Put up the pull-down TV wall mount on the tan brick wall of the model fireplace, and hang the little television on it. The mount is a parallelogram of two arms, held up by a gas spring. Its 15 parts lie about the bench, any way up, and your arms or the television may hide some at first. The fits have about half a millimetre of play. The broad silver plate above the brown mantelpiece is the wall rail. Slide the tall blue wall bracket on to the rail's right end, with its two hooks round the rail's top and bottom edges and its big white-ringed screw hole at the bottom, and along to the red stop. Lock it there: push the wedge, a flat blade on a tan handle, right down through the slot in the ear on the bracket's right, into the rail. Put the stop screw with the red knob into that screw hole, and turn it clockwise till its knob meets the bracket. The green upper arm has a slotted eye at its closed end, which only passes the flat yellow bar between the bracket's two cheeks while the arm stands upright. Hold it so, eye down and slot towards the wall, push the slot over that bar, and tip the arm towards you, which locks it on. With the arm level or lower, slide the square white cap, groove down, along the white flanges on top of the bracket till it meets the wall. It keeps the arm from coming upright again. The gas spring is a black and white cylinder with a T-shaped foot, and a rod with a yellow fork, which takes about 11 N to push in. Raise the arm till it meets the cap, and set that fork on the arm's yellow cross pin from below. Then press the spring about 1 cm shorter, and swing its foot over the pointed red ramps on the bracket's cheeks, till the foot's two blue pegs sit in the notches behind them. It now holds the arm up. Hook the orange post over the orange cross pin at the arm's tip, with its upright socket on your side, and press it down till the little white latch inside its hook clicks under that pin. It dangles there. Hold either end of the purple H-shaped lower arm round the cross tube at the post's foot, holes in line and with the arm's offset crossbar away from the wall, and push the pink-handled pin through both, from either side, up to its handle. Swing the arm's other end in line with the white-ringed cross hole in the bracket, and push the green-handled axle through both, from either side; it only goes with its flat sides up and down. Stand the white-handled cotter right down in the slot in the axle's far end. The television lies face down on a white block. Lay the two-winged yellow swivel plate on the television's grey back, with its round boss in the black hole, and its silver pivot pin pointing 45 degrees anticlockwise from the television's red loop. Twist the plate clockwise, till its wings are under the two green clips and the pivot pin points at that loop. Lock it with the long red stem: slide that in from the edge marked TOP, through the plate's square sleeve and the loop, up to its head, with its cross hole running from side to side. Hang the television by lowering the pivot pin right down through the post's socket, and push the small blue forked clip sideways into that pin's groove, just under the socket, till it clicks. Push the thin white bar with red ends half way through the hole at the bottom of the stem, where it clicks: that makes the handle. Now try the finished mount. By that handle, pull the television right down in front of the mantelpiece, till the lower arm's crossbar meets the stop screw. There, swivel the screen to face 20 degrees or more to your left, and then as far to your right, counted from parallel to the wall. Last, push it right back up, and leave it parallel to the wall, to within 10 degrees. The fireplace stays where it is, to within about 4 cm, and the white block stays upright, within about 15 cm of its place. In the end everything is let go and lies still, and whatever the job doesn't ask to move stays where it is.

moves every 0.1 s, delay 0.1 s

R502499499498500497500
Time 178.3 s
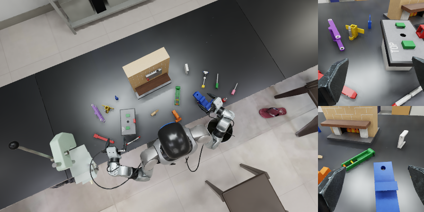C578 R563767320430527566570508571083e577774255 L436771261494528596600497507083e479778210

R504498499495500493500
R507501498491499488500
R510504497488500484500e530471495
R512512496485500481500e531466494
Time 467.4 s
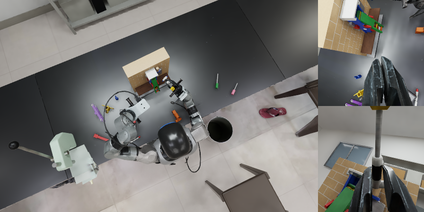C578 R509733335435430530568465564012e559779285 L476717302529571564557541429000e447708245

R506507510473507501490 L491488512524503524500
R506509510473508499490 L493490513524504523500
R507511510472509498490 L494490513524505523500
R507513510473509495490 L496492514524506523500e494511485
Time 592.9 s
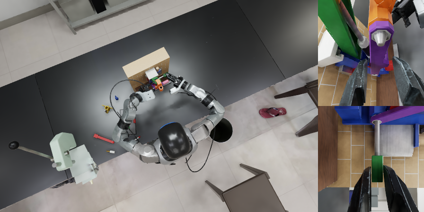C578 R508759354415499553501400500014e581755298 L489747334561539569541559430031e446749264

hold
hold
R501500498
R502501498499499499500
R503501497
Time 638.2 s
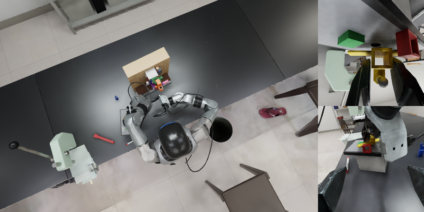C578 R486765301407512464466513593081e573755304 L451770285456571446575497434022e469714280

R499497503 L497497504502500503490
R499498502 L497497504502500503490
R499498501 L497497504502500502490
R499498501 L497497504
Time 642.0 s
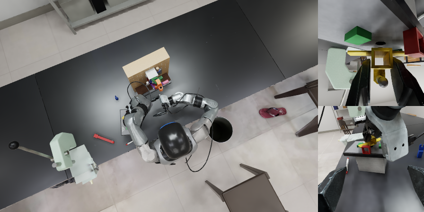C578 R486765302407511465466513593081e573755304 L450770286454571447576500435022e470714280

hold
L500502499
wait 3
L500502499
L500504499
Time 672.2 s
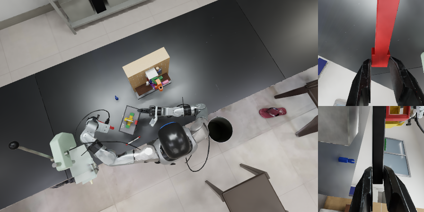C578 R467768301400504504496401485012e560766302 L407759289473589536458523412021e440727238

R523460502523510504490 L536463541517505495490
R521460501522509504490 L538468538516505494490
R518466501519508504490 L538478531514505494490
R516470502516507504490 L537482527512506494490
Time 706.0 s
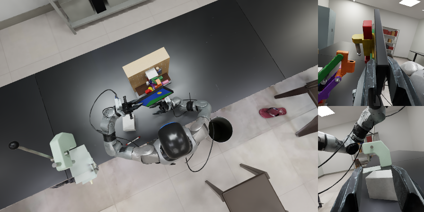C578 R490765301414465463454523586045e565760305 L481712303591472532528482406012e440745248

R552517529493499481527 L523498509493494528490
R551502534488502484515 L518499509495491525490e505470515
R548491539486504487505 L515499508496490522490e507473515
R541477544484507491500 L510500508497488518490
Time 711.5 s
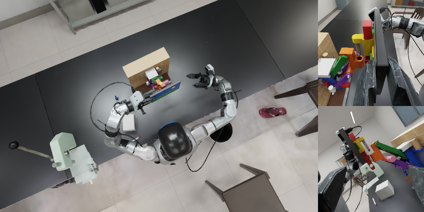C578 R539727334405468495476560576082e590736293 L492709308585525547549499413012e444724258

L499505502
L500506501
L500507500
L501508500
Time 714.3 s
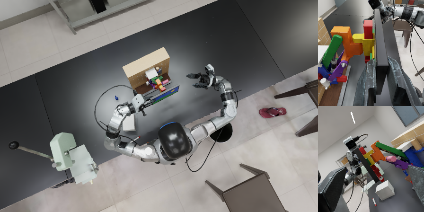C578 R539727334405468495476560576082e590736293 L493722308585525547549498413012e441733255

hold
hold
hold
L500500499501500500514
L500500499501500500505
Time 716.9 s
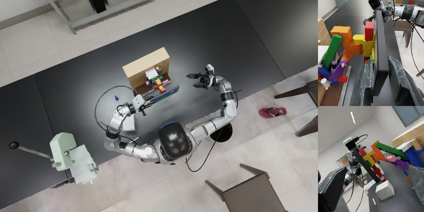C578 R539727334405468495476560576082e590736293 L493722308585525547549499413020e441733255

L500500500500500500510
hold
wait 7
R495507501502501499500 L493497496
R490513503504501498500 L487493492
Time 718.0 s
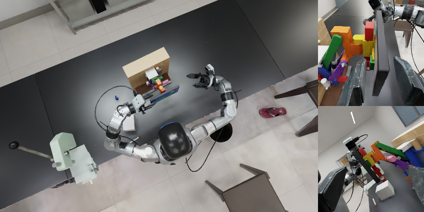C578 R539727334405468495476560576082e590737293 L492722308585525547549499413034e440733254

R483525509508503496500 L478491488
R478535512510504494500e489530509 L473491486500498500500
R476540513510506493500e487532509 L471508491497492502500
R476539514511506492500 L471524496495486503500
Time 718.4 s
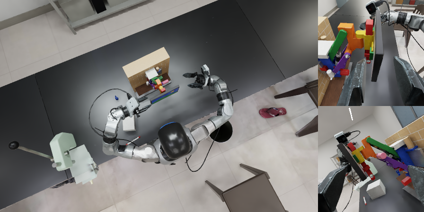C578 R533735337405471495480554582082e588743296 L485720304583525549551498414034e439732247

R479531512511505492500 L469539501492481505500
R480530511509504493500 L468543503492478506500
R484528508506504494500 L466542506492477507500
R486522506506503496500 L463541509492476507500
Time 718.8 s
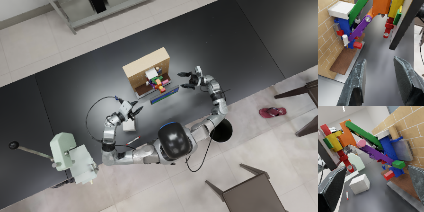C578 R526745341403478499488545588082e583750298 L472735304567538564572491431034e439734236

R490516503505502496500 L461539512493476507490
R492511502503501497500 L459540514493475507490e502499492
R495507500 L457539517493475507494e499504501
R496505499 L456541518491476507500
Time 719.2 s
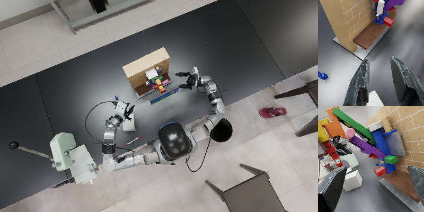C578 R523750343402481501493541591082e581753299 L458751307541550576590492457025e440735231

R497503499 L455544519490476505500
R497503499 L452545519489475507500
R497503498 L455542518490477506500
R496502498 L458536517491479507500
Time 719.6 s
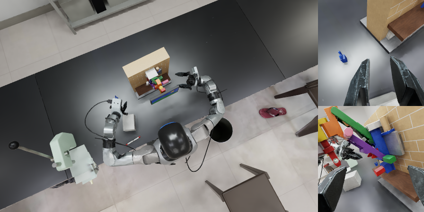C578 R523750343402481501493541591082e581753299 L445765314517561578598494483025e439740237

R496502497 L463530514492483506500
R497502497 L467525512493485506500
R497502497 L473519510495489505500
R497502497 L478515509496491504500
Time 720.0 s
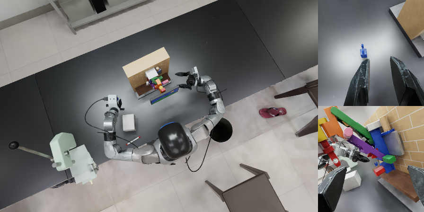C578 R523750343402481501493541591082e581753299 L434776319499568573600498504025e439745244

R497503497 L484508506498494503500
R497502497 L489504505499496503500
R497502498 L494500503500498503500
R497503498 L497497503
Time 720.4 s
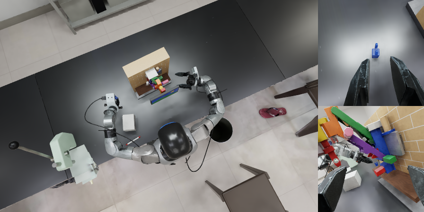C578 R523750343402481501493541591082e581753299 L429780321492571570599500511025e440747248

R497503498 L499496502
R498502498 L499496502
R498502498 L499496503
R498502498 L500496503
R498502498 L499496502
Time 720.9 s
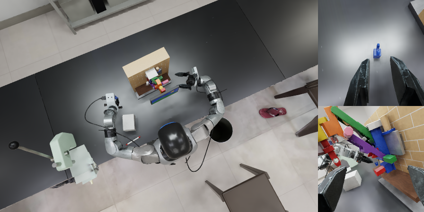C578 R523750343402481501493541591082e581753299 L429781321491571570599501512025e440747248

R498502499 L500495503
R498502499 L500495503
R498502499 L500496502
R498501499 L500496502
L500496502
L500496502
L500496502
L500496502
L500496502
L500496502
L500496502
L500496502
L500496502
L500497502
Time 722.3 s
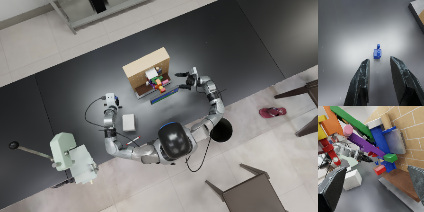C578 R522751343402482500493541591082e581753299 L429780321490571570599502512025e440747248

L500497501
L500498501
L500498501
L500498501
L500498501
L499502503
L500506505500499500500
L498508506
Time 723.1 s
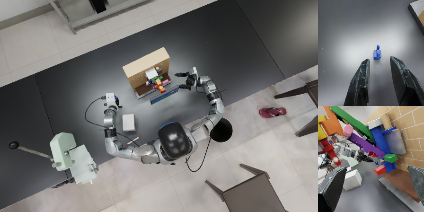C578 R522751343402482500492541591082e581753299 L429780322490570570599502511025e440747249

L499509505
L498506504
L499505504
L499506503
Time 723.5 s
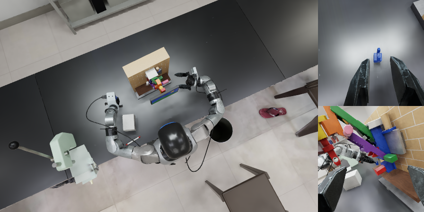C578 R522751343402482500492541591082e581753299 L428783323489571570599502513025e441748250

L499506504500499500500
L499506504
L499505504
L499505503
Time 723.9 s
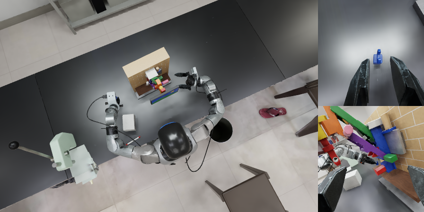C578 R522751343402482500492541591082e581753299 L428785324489571570599502513025e441749251

L499503503
L500503503
L500504503
L500504504
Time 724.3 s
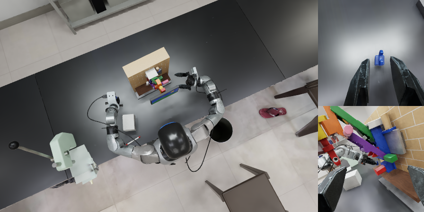C578 R522751343402482500492541591082e581753299 L428787325489571570599502514025e442750252

L500505503
L500504504
L500504504
L500504504
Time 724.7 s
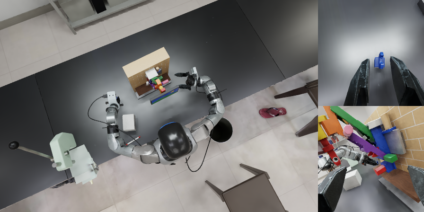C578 R522751343402482500492541591082e581753299 L428789326489571570599502514025e442751253

L500502503
L500501502501500500476
L501500501501500500476
L501500501500500500488
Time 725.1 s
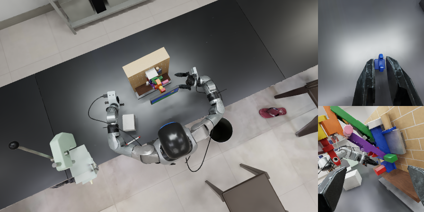C578 R522751343402482500492541591082e581753299 L428789327489570570599502514013e442751254

L502500501500501500488
L502500500500501500488
L501500500
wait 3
L500500500500500500514
L500501500500500500512
L500501500500500500508
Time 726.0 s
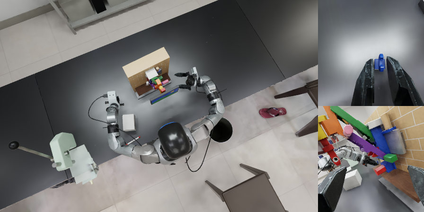C578 R522751343402482500492541591082e581753299 L428789327489570570599502514019e442751254

hold
hold
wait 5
L501494497
L501489493
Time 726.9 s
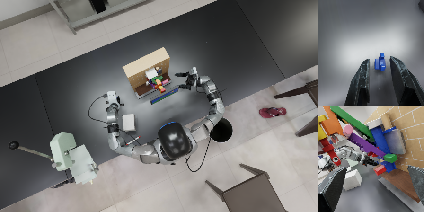C578 R522751343402482500492541591082e581753299 L428789327489570570599503514024e442751253

L504483490
L505480490
L505482492
L505485493
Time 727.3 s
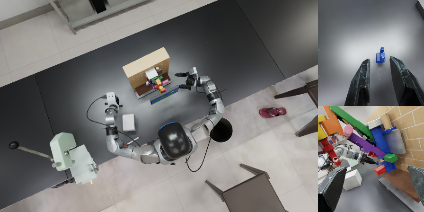C578 R522751343402482500492541591082e581753299 L428784323488570570599504513024e441749251

L504489495
L503491496
L502494498
L501496499
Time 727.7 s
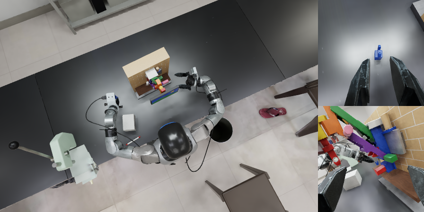C578 R522751343402482500492541591082e581753299 L428781322489570570599503513024e440748249

L501498500
L501498500
L500497500
L501497500
L501497500
L500497500
L500497500
L500498500
L500498500
L500497500
L500497500
L500498500
L500498500
L500497500
L500497500
L500498500
L500498500
L500497500
L500498500
L500498500
L500497500
L500497500
L500498500
L500501502
L500504505500499499500
L499506506500498499500
L498507506
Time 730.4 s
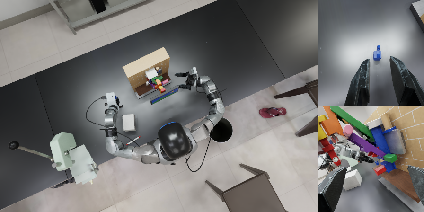C578 R522751343402482500492541591082e581753299 L429782322489571570599502513024e441748249

L498503505501498501500
L498503504
L499503504
L499504504
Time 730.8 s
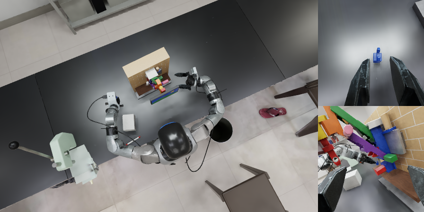C578 R522751343402482500492541591082e581753299 L429784324488570570599502515024e441749251

L499505503
L499505503
L499503504
L499503503
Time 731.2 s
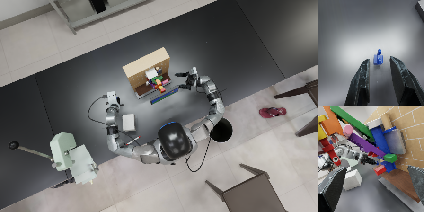C578 R522751343402482500492541591082e581753299 L428786325487570570599502516024e442750252

L499502502
L500501504
L500502504
L499503504
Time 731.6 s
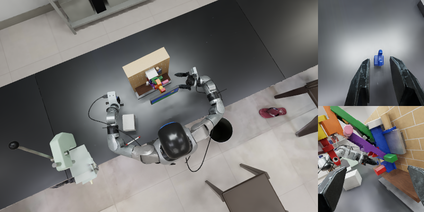C578 R522751343402482500492541591082e581753299 L428788326487571570599502516024e442751253

L499502504
L499502504
L500502505
L500500504501500500477
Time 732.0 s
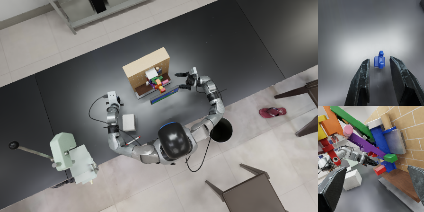C578 R522751343402482500492541591082e581753299 L428790326487571569599502516024e442752253

L500498503501500500477
L500497502501500500488
L500497502501500500488
L500497502501500500488
L500497502
L500497502
L500497501
L500497501
L501497501
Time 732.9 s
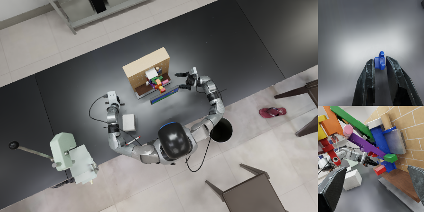C578 R522751343402482500492541591082e581753299 L428790327487571570599502516013e443752254

L500497501
L501497501
L501497501
L500497501
L501498501
L500498501
L500498501
L500498501
L500497501
L500497501
L500498501
L500498501
L500498501
L500498501
L500498501
L500498501
L500498501
L500498501
L500498501
L500498501
L500498501500500500514
L500498501500500500511
L500499501500500500508
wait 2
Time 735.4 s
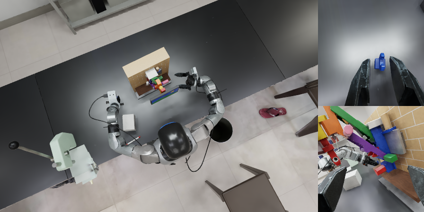C578 R522751343402482500492541591082e581753299 L428789327487570570599502516023e443752254

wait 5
L501494496
L501489493
L503483490
L504481489
L504484490
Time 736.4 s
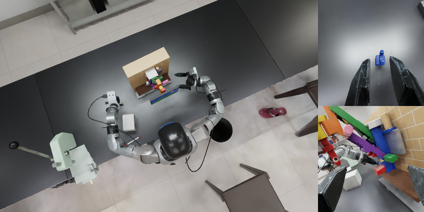C578 R522751343402482500492541591082e581753299 L428785325486570570599503516023e442750252

L505487491
L503491493
L502493495
L502497497
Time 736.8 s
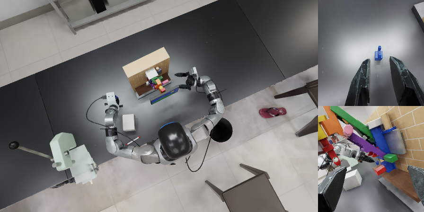C578 R522751343402482500492541591082e581753299 L428781322487570570599503515023e441748250

L501498498
hold
hold
hold
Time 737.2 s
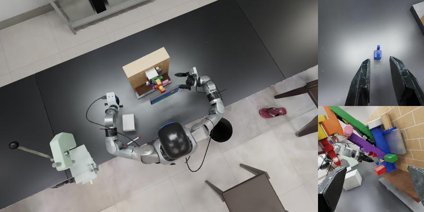C578 R522751343402482500492541591082e581753299 L429780322487570570599503515023e440748249

L499504501500500499509
L499509503501500499509
L498512504501500500505
L498510502
